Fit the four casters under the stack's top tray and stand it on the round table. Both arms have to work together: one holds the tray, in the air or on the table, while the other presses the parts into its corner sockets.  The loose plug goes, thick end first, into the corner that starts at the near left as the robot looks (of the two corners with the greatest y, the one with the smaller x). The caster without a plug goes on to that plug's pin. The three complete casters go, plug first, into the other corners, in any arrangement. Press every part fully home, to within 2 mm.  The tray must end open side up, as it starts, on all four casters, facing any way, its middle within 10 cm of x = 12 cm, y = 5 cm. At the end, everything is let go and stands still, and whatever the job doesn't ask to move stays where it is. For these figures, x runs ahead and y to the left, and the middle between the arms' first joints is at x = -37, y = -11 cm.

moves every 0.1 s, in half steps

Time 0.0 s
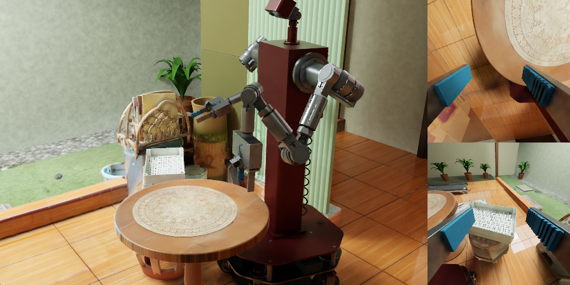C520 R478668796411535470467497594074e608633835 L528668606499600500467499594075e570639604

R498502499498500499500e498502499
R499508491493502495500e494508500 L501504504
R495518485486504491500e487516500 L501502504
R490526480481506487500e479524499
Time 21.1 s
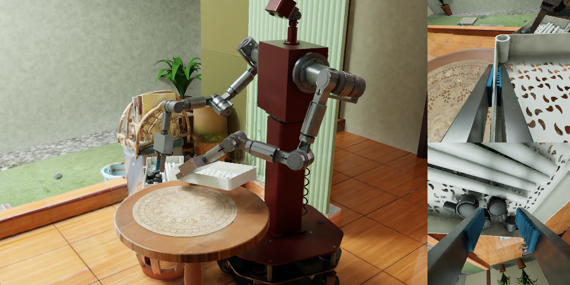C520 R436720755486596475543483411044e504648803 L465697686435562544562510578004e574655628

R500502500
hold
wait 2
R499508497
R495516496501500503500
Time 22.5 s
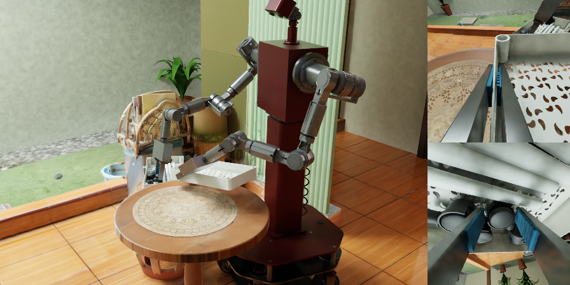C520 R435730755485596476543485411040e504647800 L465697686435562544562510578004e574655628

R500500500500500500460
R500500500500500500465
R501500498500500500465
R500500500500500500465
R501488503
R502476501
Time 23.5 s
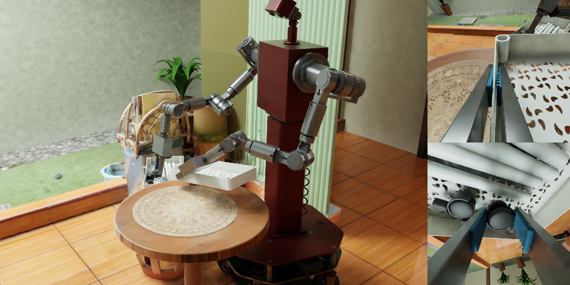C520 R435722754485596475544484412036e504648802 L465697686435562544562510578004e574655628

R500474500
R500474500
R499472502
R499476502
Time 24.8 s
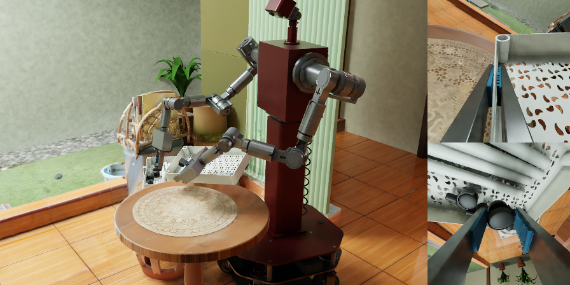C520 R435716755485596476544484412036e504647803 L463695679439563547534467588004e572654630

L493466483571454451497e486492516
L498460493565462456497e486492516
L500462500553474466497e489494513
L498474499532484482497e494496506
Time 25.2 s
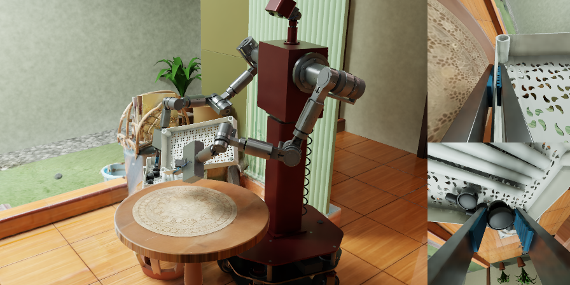C520 R435716755485596476544484412036e504647803 L463687678443557559498427568004e570653633

L499490502511494493497e499500502
hold
hold
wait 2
R495498492500498506490e504504499
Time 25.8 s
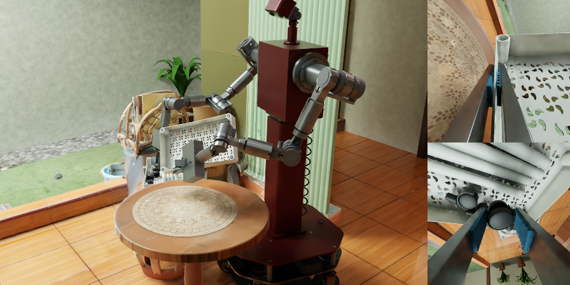C520 R435715754484596476544485412036e504648803 L463687678443557560495425566004e570653633

R486494469501494520490e515510499
R483484430500488536490e529520498
R499468380493480549490e540526495
R535454338484470550490e549528494
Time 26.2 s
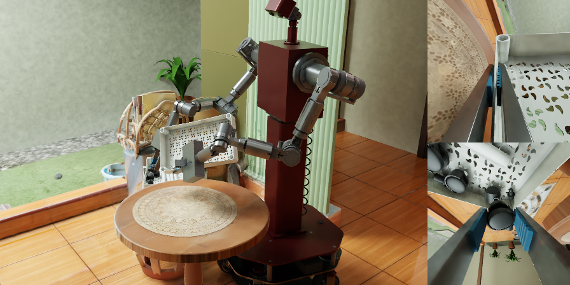C520 R433709735460586469556497417036e510652802 L463687678443557560495425566004e570653633

R582440310475462544490e551528493
R616436315468462535490e548526496
R625444350470466523490e540520500
R588464409481476512490e524510498
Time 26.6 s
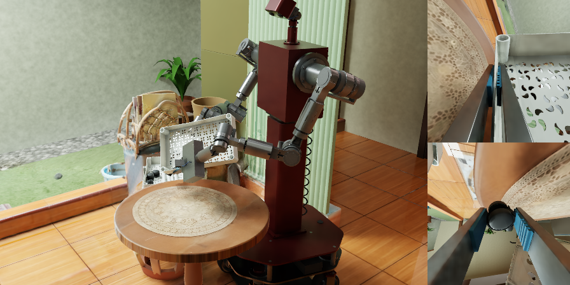C520 R455697699454566441576496435036e519656801 L463687678443557560495425566004e570653633

R535488468494490504490e509504499
R506498496
hold
hold
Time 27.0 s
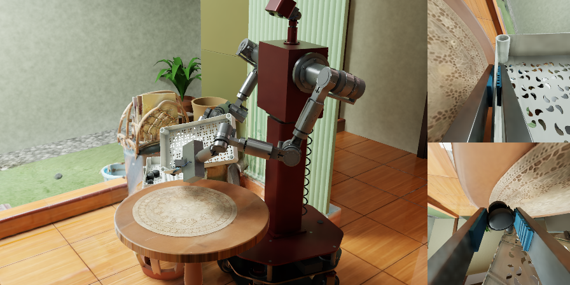C520 R458696697454565439578496437036e520657801 L463687678443557560495425566004e570653633

hold
R499500497
R498500495
R496500492
R496498492
R496498492
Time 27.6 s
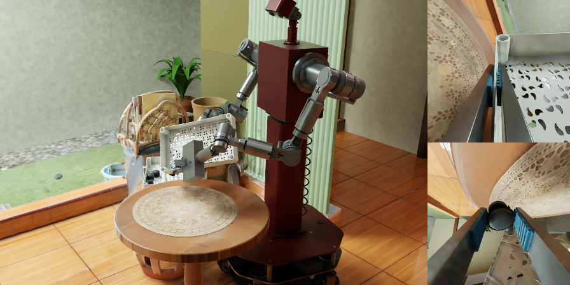C520 R457696696454565440578497437036e520656800 L463687678443557560495425566004e570653633

R496500492498502499490
R498498493
R498498493
R496500492
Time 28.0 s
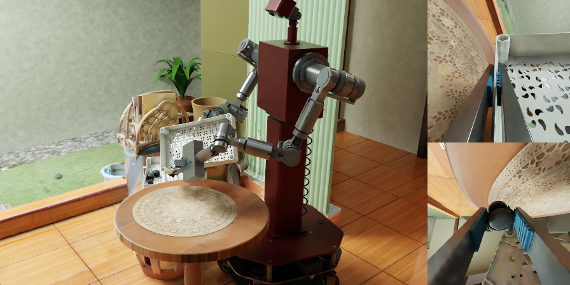C520 R456696695454565440577496436036e519656799 L463687678443557560495425566004e570653633

R496500494
hold
hold
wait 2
R501496496
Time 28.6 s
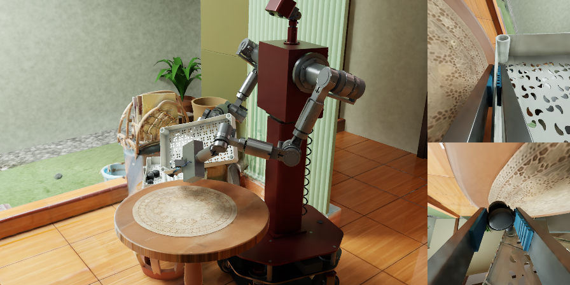C520 R456696694454565440577496436036e519656798 L463687678443557560495425566004e570653633

R501494492503500499490
R497492490
R495492490
R492490487
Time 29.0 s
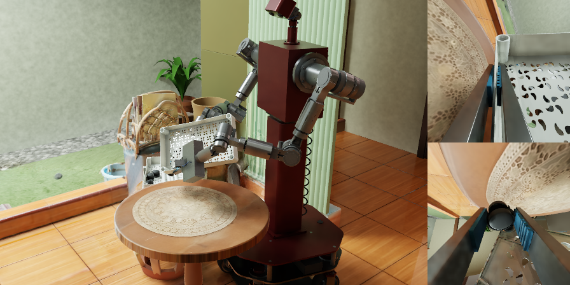C520 R455694692454565440577496436036e518654796 L463687678443557560495425566004e570653633

R491488484
R492490487
R493492489e480488497
R495490490e479486499
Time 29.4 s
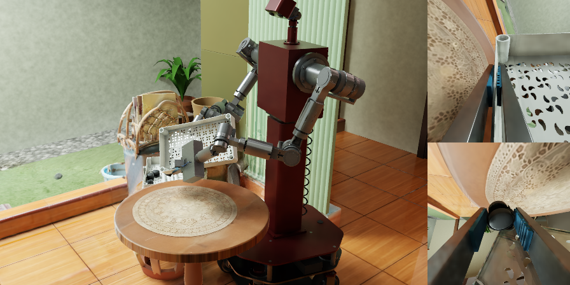C520 R454693690454567441577496436036e515652793 L462686677442556559495425566004e570653633

R493490491
R496496494
hold
hold
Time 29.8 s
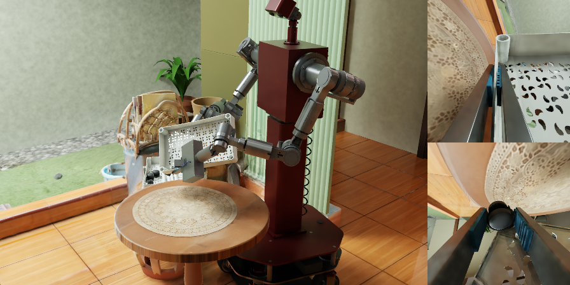C520 R453692689454566441577496436036e514651793 L462686677442557559495425566004e570652633

hold
R502500501
R503502503
R502504505
R502504505
R504504506
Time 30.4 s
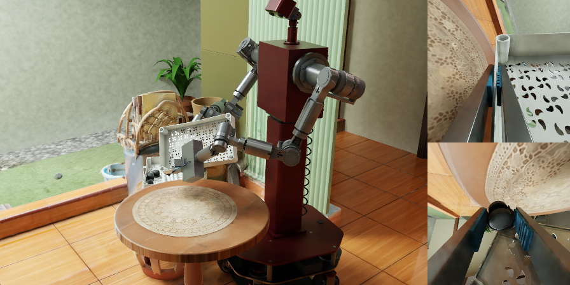C520 R453692690454566441577496436036e514652794 L462686677443556559495425566004e570652633

R502504505
R501502503500500500514e491496507
R499500502500500500510e490496505
hold
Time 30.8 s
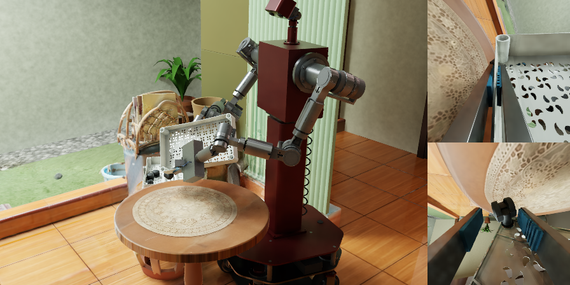C520 R454693690454566440577496436048e513652795 L463687678443557560495425566004e570653633

hold
hold
hold
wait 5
R511514517e512512515
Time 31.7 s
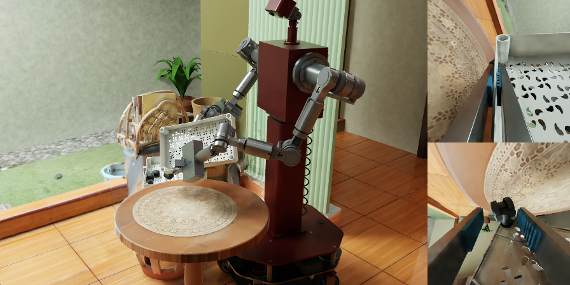C520 R454692690454565440577496437047e514652796 L463687678443557560495425566004e570653633

R530538547e537530545
R531542554e541532551
R517522530e521516525
R504506508
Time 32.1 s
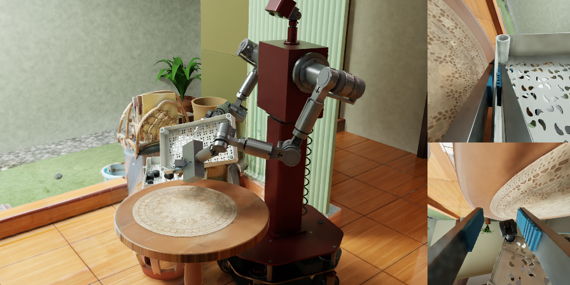C520 R459699698454566441577496436047e519657803 L463687678443557560495425566004e570653633

hold
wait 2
R495500502501502498500e498500499
R485506512500510494500e496498499
R472514524498518489500e491496501
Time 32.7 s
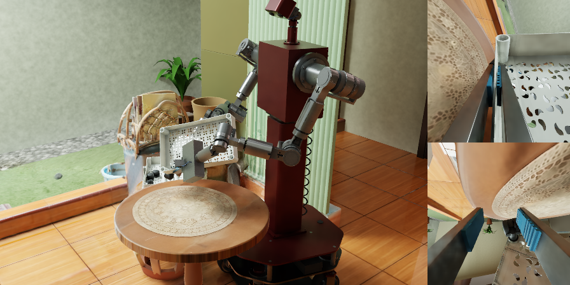C520 R457699699453567442574493433047e519656802 L463687678443557560495425566004e570653633

R461520537498526482500e487494502
R450522550497534478500e485492501
R442526560494542475500e481490500
R441528570494548470500e478488501
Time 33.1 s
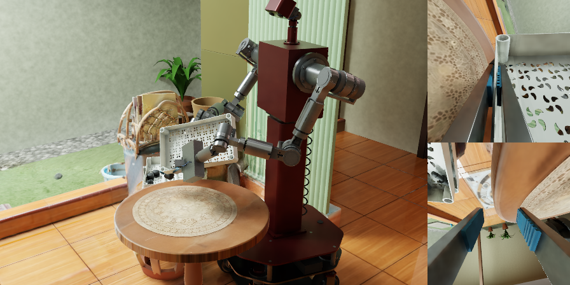C520 R446705711451574453549479415047e515654803 L463687678443557560495425566004e570653633

R440528578495554468500e477486498
R440526583491560467500e475486499
R445528588489564466500e474484501
R453524589489566466500e474484501
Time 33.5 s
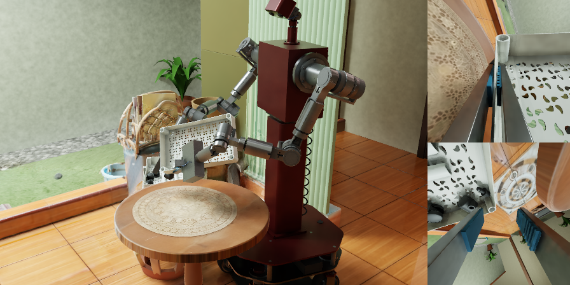C520 R434711730454583470498465406047e510651802 L463687678443557560495425566004e570653633

R461520590489570466500e473482499
R469518586486572467500e472482501
R477516581486570467500e474480501
R485514576488570468500e475480499
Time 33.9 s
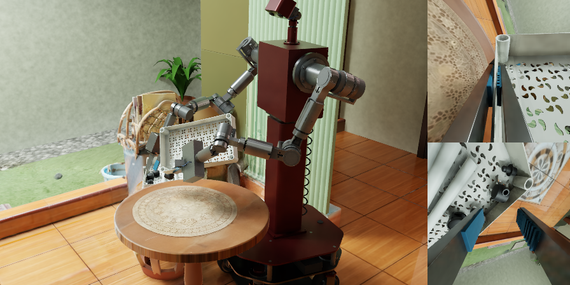C520 R428716749464592484441464427047e504647802 L463687678443557560495425566004e570653633

R493508566488568470500e477480500
R500506558489564472500e480482503
R506504547490558475500e480484501
R509502539489552477500e482484502
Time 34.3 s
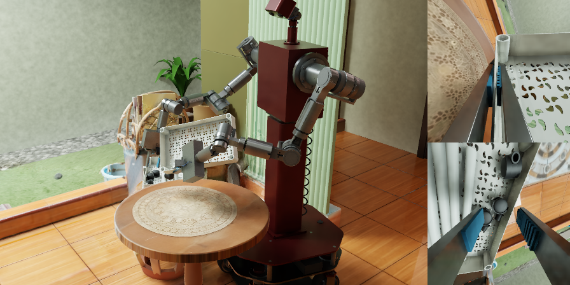C520 R429717761478597490409475467047e499643802 L463687678443557560495425566004e570653633

R509500533491548478500e485486501
R510498525494540481500e485486499
R511496517495532485500e491490501
R509498512497522490500e493494502
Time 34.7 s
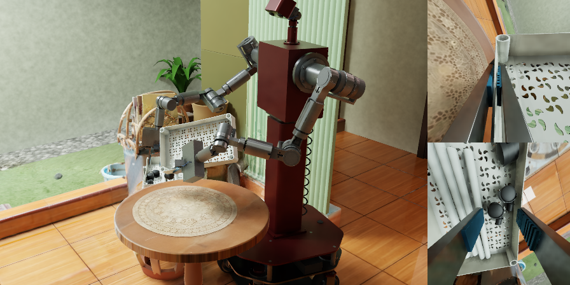C520 R431717766488599490401487495047e497641803 L463687678443557560495425566004e570653633

R504498506498512495500e496496501
Re498498499
hold
hold
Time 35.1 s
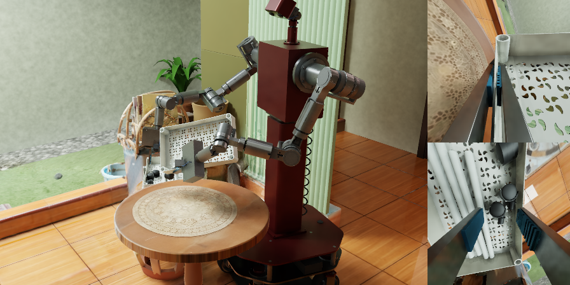C520 R432717766489599489401489499047e496640803 L463687678443557560495425566004e570653633

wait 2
R500504500500500500494
R502508501500500500494
R502508501
R500508500
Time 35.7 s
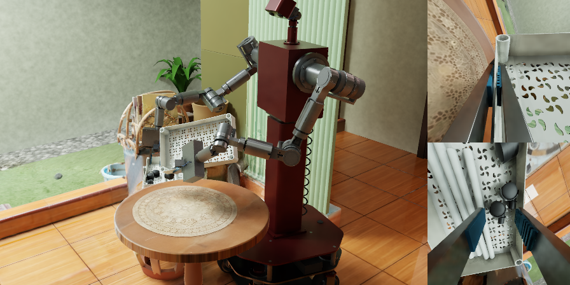C520 R432717767489599490401489499042e496640803 L463687678443557560495425566004e570653633

R499506502501498498500
R502506501
R500506500
R500508500
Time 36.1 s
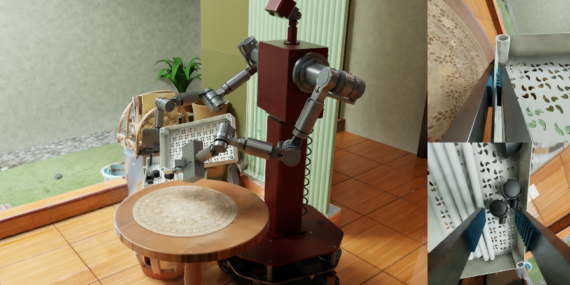C520 R432719767490599490401490498042e496640802 L463687678443557560495425566004e570653633

R501508503
R502508501
R502508501
hold
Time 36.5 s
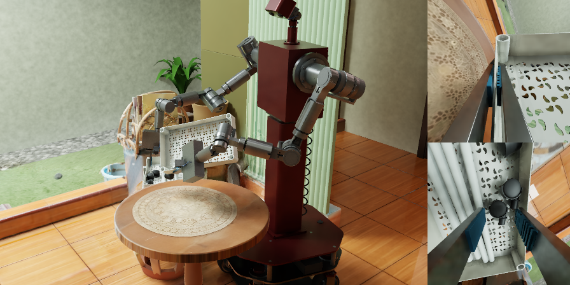C520 R432720767490599490401490498042e496640802 L463687678443557560495425566004e570653633

hold
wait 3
R501506496500498500500
R502512494
R499520496
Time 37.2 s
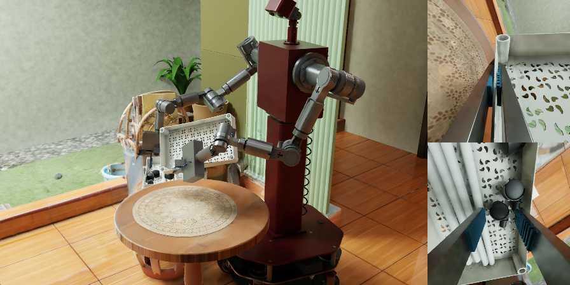C520 R432723767490599490401490497042e497640801 L463687678443557560495425566004e570653633

R499526497
R499522497
R499522497
R499524497
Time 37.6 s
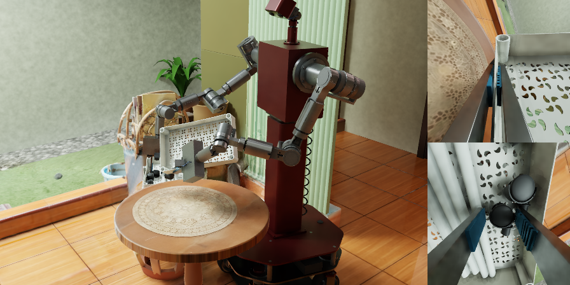C520 R432728767490599490401490497041e497640799 L463687678443557560495425566004e570653633

R501516498
R499510497
R498514499
R498506499500500500460
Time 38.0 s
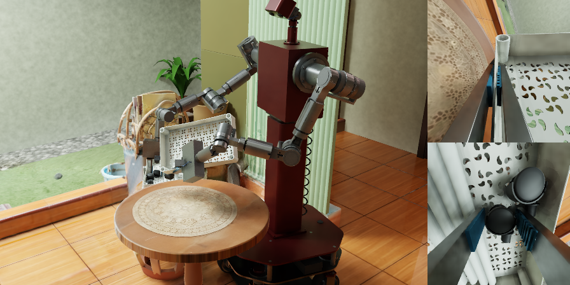C520 R432731767491599490401490497039e496639797 L463687678443557560495425566004e570653633

R500500500500500500460
R501500498500500500465
R500500500500500500465
R500500500500500500465
R500488500
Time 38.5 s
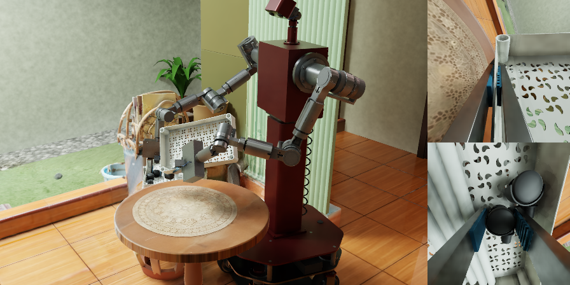C520 R432731766490599490401490497036e496639797 L463687678443557560495425566004e570653633

R500476500
R501474503
R501482503
R500480500
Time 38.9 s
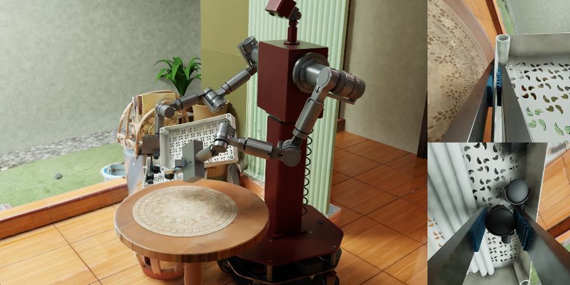C520 R432725766490599489401489497036e496640799 L463687678443557560495425566004e570653633

R500476500
R499474502
R501472503
R499472502
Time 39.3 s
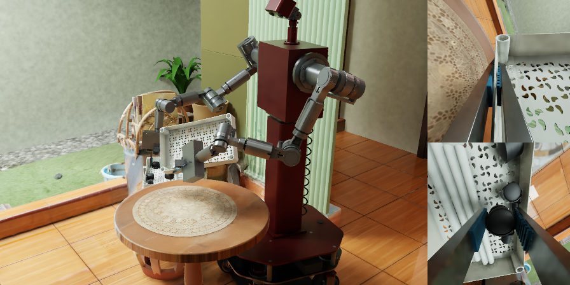C520 R432720766490599490401490497036e496640801 L463687678443557560495425566004e570653633

R499476502
R500488500
hold
hold
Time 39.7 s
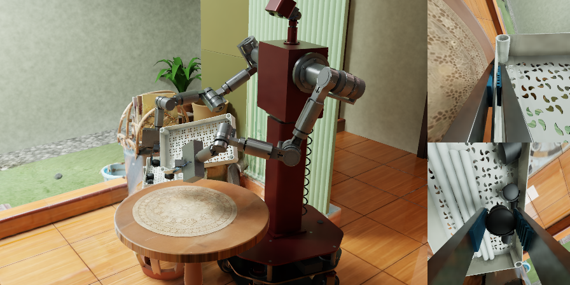C520 R432717766490599489401490497036e496640802 L463687678443557560495425566004e569652633

hold
L491502495498498499497e496498501
L467508480494490500497e482488502
L435512462487480500497e468478505
L413510447483472500497e454466509
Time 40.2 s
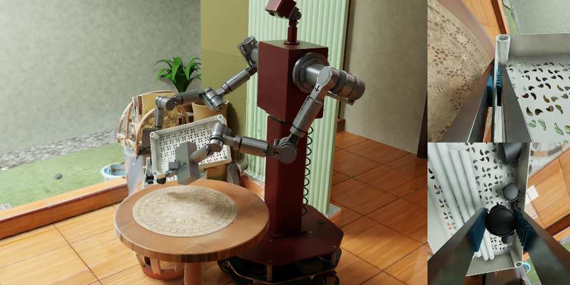C520 R432717766490599489401490497036e496640802 L453689672437561549487430570004e565649634

L399498438477470504497e447456511
L394480436472472511497e444450514
L394460440473476516497e445444516
L403446450474480518497e450442516
